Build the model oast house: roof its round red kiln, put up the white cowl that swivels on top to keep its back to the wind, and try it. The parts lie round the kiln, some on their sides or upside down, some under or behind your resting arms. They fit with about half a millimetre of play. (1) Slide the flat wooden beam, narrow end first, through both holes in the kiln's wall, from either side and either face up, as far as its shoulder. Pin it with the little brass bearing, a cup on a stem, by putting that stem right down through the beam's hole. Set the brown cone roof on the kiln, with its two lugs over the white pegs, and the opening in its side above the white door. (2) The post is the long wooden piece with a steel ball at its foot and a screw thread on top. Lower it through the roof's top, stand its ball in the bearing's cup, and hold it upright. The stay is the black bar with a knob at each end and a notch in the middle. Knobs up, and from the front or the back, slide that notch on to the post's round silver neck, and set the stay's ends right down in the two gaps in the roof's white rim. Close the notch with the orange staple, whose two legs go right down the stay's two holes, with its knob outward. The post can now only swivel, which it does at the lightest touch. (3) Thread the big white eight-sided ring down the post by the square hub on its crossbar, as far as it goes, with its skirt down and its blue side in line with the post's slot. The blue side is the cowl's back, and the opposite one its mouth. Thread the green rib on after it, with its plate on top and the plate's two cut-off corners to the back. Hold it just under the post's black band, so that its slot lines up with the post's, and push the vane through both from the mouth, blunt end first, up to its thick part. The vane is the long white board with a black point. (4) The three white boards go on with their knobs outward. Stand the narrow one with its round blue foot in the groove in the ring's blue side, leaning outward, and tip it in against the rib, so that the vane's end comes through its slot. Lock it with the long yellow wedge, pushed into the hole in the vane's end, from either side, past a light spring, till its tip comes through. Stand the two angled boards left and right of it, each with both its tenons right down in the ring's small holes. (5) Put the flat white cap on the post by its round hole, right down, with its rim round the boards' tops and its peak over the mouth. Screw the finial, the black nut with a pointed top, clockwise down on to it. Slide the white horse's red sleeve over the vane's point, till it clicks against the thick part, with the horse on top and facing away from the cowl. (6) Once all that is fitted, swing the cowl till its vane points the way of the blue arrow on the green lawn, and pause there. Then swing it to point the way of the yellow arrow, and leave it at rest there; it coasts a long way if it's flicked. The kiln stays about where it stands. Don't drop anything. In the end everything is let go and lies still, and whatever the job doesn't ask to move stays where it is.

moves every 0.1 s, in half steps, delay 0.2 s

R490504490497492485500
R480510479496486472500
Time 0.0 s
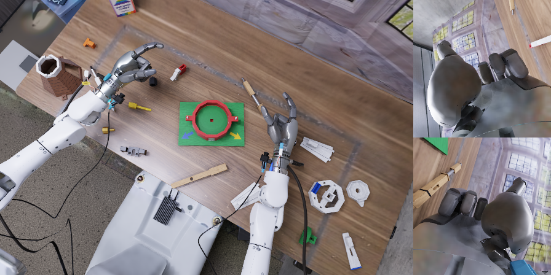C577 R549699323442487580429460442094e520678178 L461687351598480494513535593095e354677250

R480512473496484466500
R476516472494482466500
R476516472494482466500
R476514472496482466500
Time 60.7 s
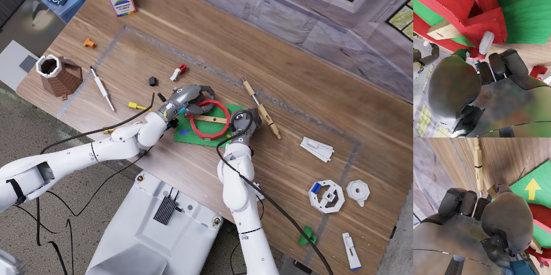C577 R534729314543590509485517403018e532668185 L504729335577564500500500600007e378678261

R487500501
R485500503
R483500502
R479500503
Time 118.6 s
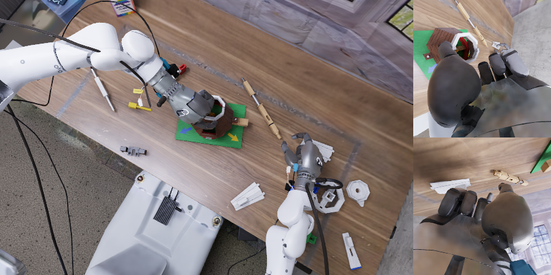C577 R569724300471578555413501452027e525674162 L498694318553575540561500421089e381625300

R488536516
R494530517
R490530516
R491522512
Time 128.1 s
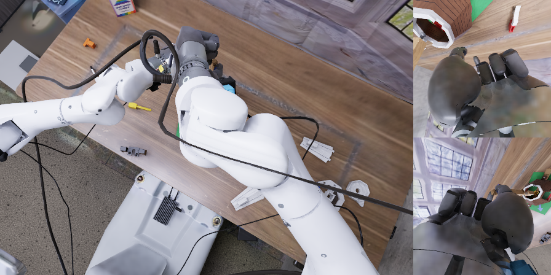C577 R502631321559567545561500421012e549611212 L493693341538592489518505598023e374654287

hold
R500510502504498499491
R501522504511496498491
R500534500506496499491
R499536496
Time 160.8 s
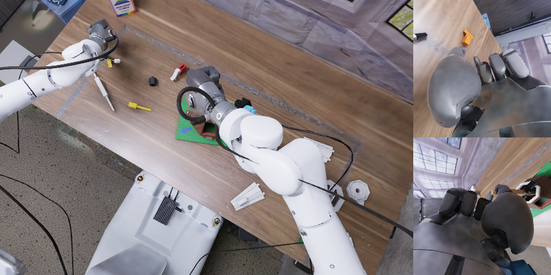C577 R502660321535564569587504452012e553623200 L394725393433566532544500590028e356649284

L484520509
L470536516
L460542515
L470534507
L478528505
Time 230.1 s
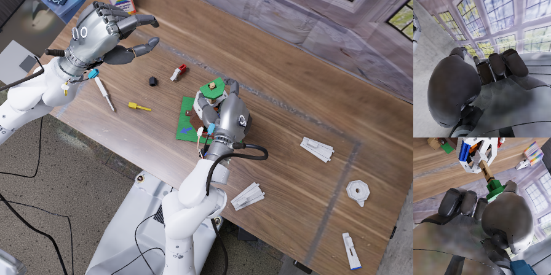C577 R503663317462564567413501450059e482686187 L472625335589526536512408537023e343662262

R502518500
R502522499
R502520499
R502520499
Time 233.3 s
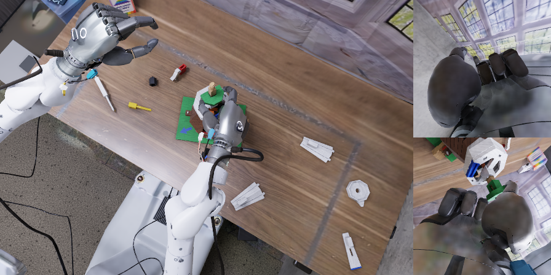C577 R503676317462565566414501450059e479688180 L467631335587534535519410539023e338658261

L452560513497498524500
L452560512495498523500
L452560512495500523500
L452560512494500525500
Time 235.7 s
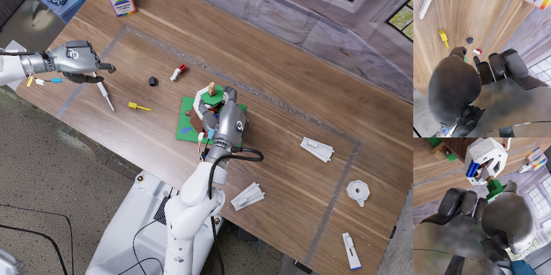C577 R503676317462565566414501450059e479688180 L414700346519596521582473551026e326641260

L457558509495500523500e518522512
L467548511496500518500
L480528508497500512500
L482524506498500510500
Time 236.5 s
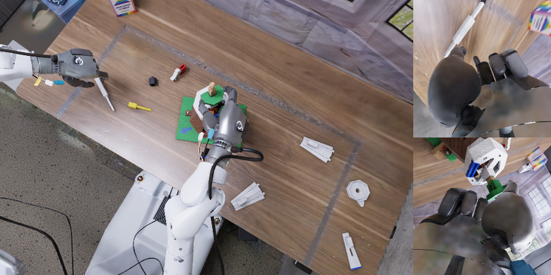C577 R503676317462565566414501450059e479688180 L402716348497599516586494551026e330643264

L491514502499500504500
L491512502499500506500
L493512503
L493512504499500504500
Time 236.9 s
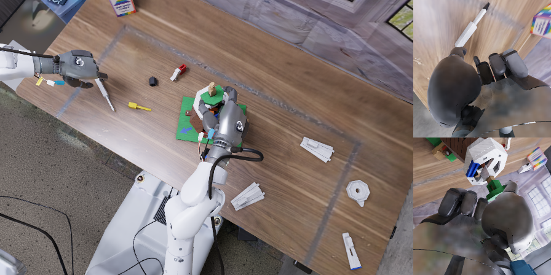C577 R503676317462565566414501450059e479688180 L400718349493599516586498551026e331644265

L494512501499500504500
L498506500e506512499
Le504512499
L503496503
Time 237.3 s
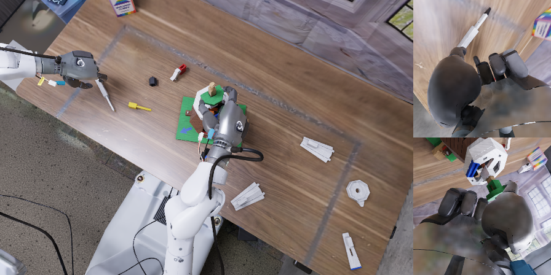C577 R503676317462565566414501450059e479688180 L398720349490598515586501551026e332644265

L501496504
hold
hold
hold
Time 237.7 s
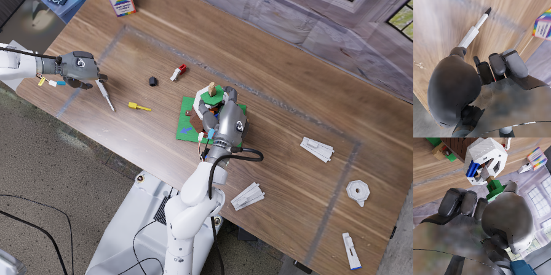C577 R503676317462565566414501450059e479688180 L399720349491598515586500551026e333646265

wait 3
L496528509
L492552517
L496546507
L499536506
L498534510
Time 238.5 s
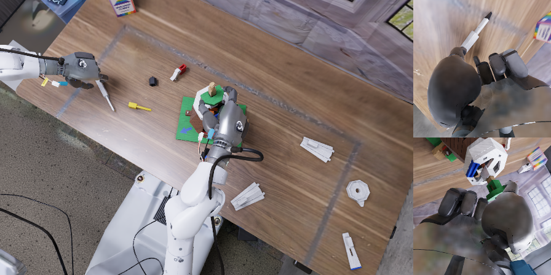C577 R503676317462565566414501450059e479688180 L397727351490598515586501551026e335648267

L499536506
L501526502
L501520502
L500518502
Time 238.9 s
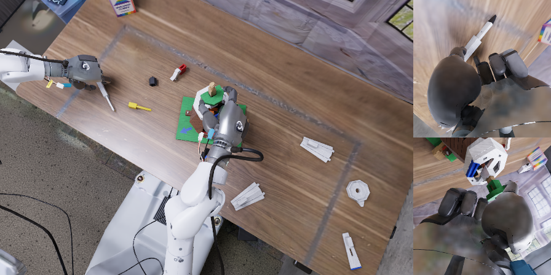C577 R503676317462565566414501450059e479688180 L396733353491598515586500551026e337650268

L500518500
L500516500
L502512500
L501512502
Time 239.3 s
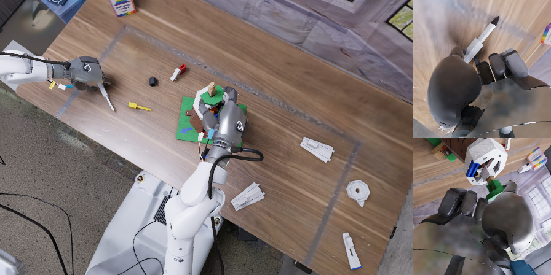C577 R503676317462565566414501450059e479688180 L396736353491598515586500551026e339651269

L501514502
L501510502
L502504500500500500472
L502500500500500498472
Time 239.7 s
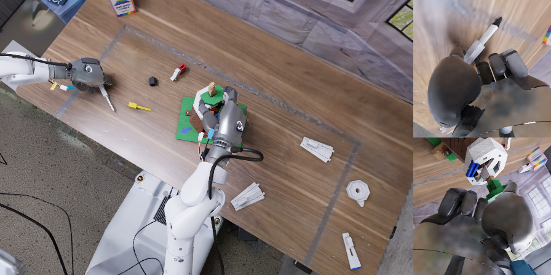C577 R503676317462565566414501450059e479688180 L396739354491598515586500551026e340652269

L500500500500500498489
L500500500500500500489
L498502500500500502489
hold
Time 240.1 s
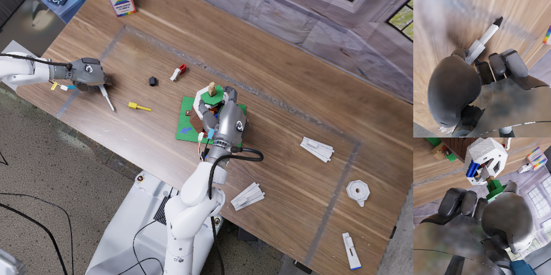C577 R503676317462565566414501450059e479688180 L396738354491598515586500551013e340652269

hold
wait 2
L508470500
L516440500
L552426504
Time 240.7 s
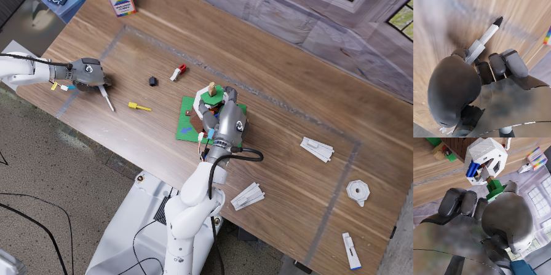C577 R503676317462565566414501450059e479688180 L397737353490598514586501551013e340651269

L583432503
L606434502
L608432504
L608432504
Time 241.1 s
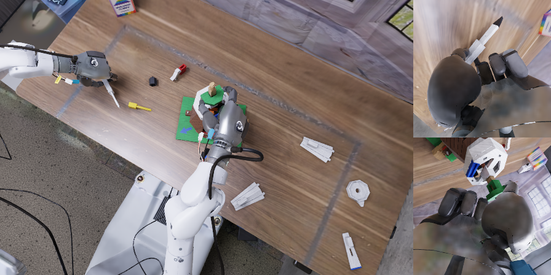C577 R503676317462565566414501450059e479688180 L410724353490598514586501551013e342652271

L609434501
L609434501
L609432501
L611432501
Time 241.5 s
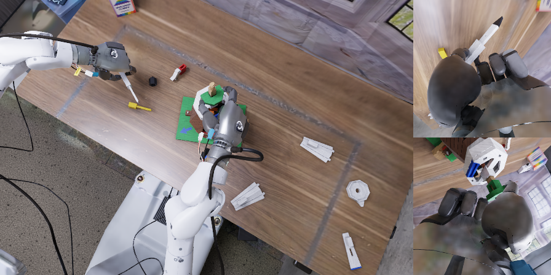C577 R503676317462565566414501450059e479688180 L430712354490598514586501552013e350654276

L611430501
L611430501e563490537
L611430501
L609432501
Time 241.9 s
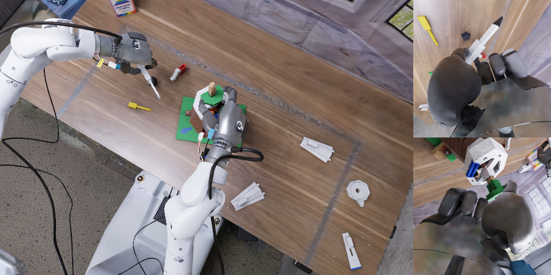C577 R503676317462565566414501450059e479688180 L450700354490598514586501552013e362654283

L609432499
L609432501
L609432501
L575452495
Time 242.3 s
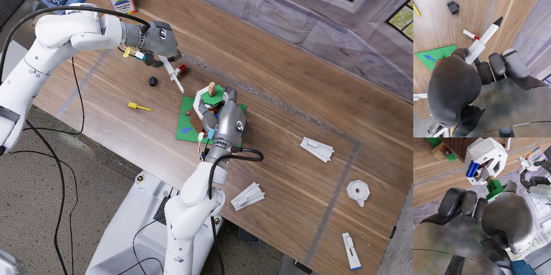C577 R503676317462565566414501450059e479688180 L471687354490598515586501551013e376651289

L541474493
L515492495
L514494493e499494504
L514494493e497492503
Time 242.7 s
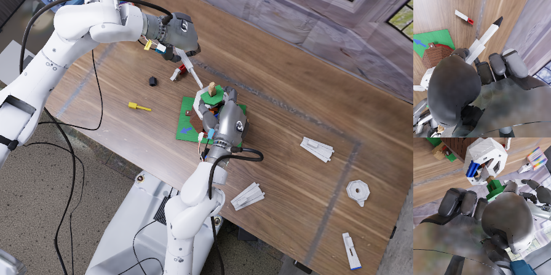C577 R503676317462565566414501450059e479688180 L481681353491598515586500551013e385647292

L513494495
L513494495
L512494494
L505496497
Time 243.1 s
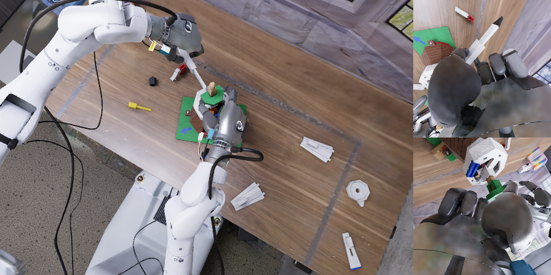C577 R503676317462565566414501450059e479688180 L484680352491598515586500551013e385646293

hold
hold
hold
R500502500
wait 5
L503500495500498498490
L507500489
L505504487
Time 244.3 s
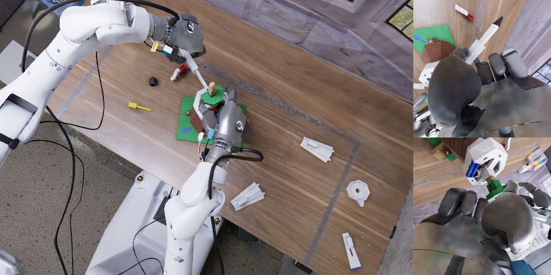C577 R503676317462565566414501450059e479688180 L484679351491598516586500552013e386646292

L502504490
L502504492
L504504493
L504504493e487498501
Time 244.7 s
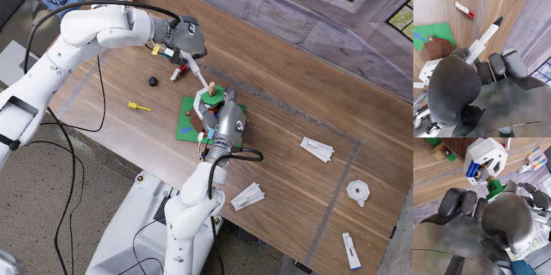C577 R503676317462565566414501450059e479688180 L485679349491598516586499552013e386647292

L502504492e487496503
L501502494
L504502493
L504500493
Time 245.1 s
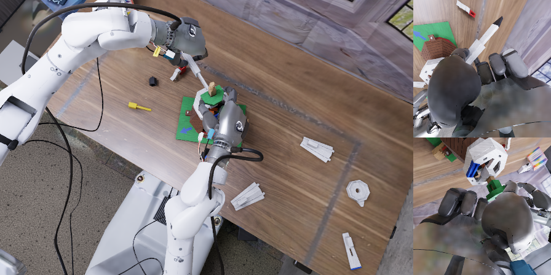C577 R503676317462565566414501450059e479688180 L486680348491598515585500552013e385647292

L507500489
L509502488
L512502482
L513502480e490500500
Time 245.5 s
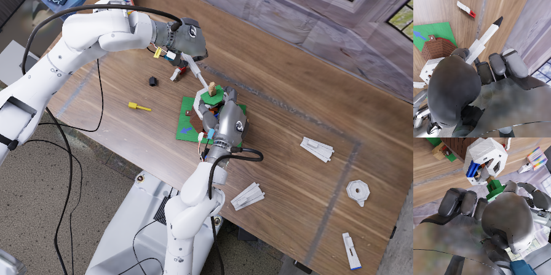C577 R503676317462565566413501450059e479688180 L486680348491598516585500552013e385647292

L513500480e489498502
L507500487
L507500487
L507500487
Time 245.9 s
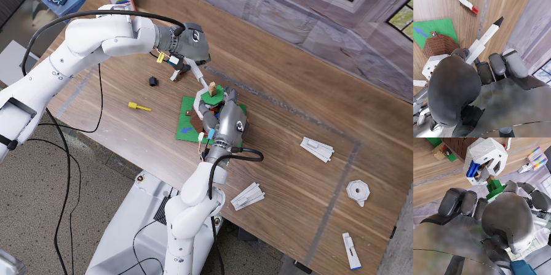C577 R503676317462565566413501450059e479688180 L488680345491598515585500552013e385647292

L510500484
L510502484
L510502484e491498502
L512502482e491496502
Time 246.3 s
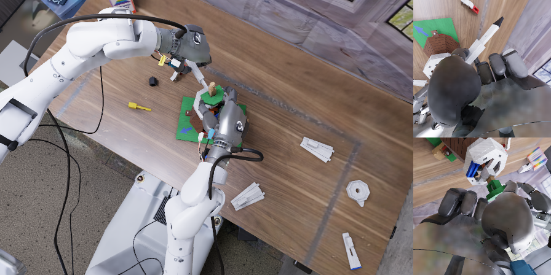C577 R503676317462565566413501450059e479688180 L489679343491598516585500552013e385647292

L500500500500500500490
hold
hold
hold
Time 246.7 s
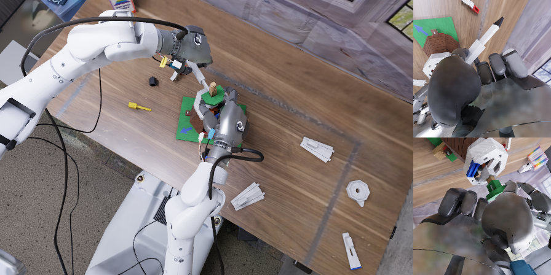C577 R503676317462565566413501450059e479688180 L489679343490598516585500553013e384646292

hold
L500500498500500498490
L500500498503500497490
L500502498503500495490
hold
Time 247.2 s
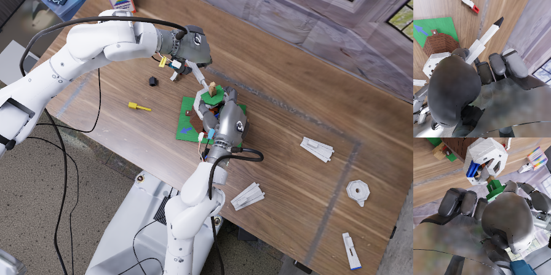C577 R503676317462565566413501450059e479688180 L489679343491598517585498553013e383647292

hold
hold
hold
hold
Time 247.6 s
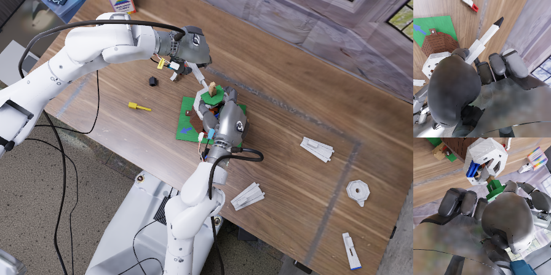C577 R503676317462565566413501450059e479688180 L489680343493598517585497553013e382647292

hold
L501500496
L503500495
L504500491
L507500487
L510500482
L500500500500500500490
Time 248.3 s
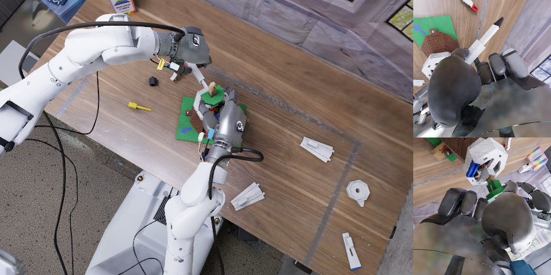C577 R503676317462565566413501450059e479688180 L489679343493598518584496554013e382648292

hold
hold
L498498501
hold
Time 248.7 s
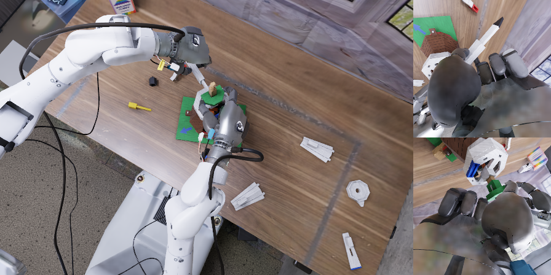C577 R503676317462565566413501450059e479688180 L489680343493598518584496554013e382648292

hold
hold
hold
hold
L502498500
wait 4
L502498499
L503498497
L506498491
L509498488
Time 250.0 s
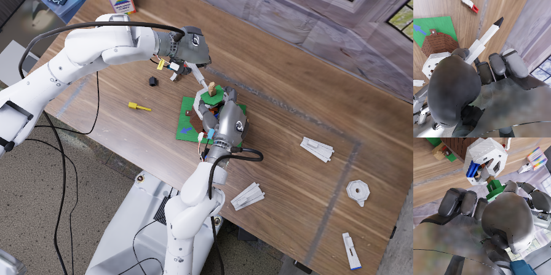C577 R503676317462565566414501450059e479688180 L488679343492598518584497554013e382648292

L512500482
L500500500500500500490
L500500500
hold
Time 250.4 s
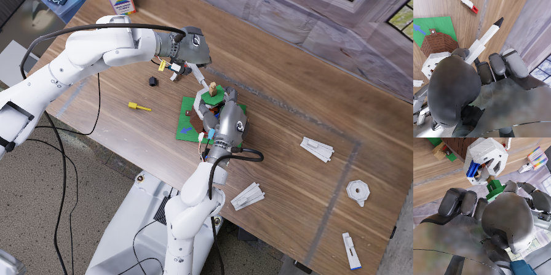C577 R503676317462565566413501450059e479688180 L489679343492598518584497555013e382648292

hold
hold
L497500503
L494500509
L494500507
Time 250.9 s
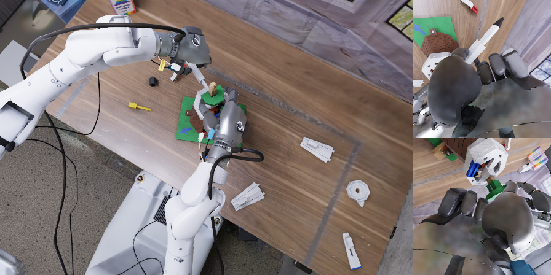C577 R503676317462565566413501450059e479688180 L489679343492598518584497554013e382648292

L496500507
L497500505
L497500505
L497500505
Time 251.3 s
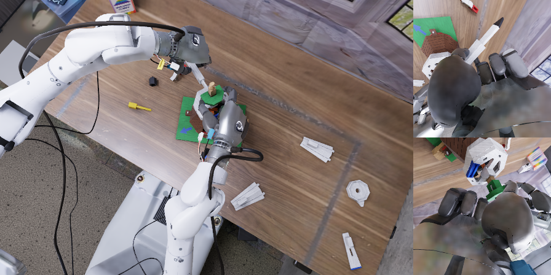C577 R503676317462565566414501450059e479688180 L488679343492598518584497554013e382647292

L497500505
L497500505
L497500505
L497500503
L497500503
L497500503
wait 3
L500502502497500497490
L500504502495500497490
L502504500495502497490
L505504495
L505502495
L504502493
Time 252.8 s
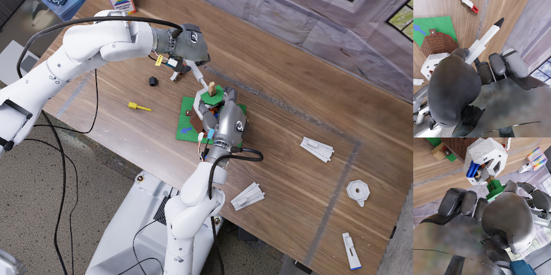C577 R503676317462565566414501450059e479688180 L488680344494599515584497554013e382647292

L504500493
L504502493
L503502495
L503502495
L503502497
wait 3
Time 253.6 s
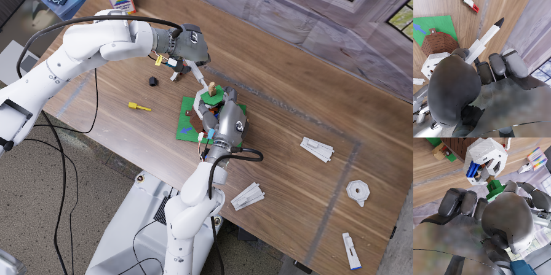C577 R503676317462565566414501450059e479688180 L488680344494599515584497554013e382647292

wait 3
L500504500
L500504498
L501504496
L501502494
L502502492
L502502492
